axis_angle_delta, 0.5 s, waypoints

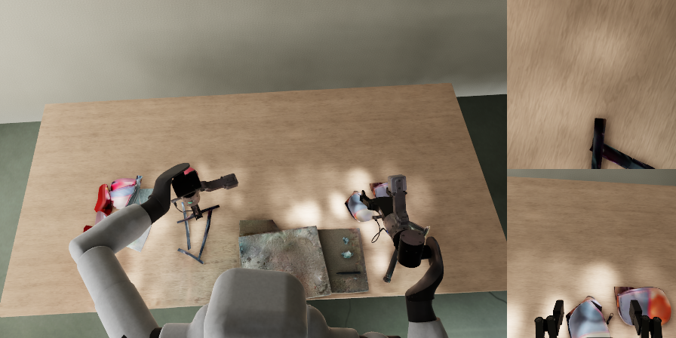R 465 -349 194, 83 10 -55, 14 -99 2, 71. L 448 233 12, 0 0 -100, -90 -44 0, 14. Camera -5 0 1304, 44 3 -90, 4 -100 -1

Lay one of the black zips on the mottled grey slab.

left position: -0.2 -0.2 5.4; rotation: -0.38 -0.08 -0.92 0.2; gripper: 0.0
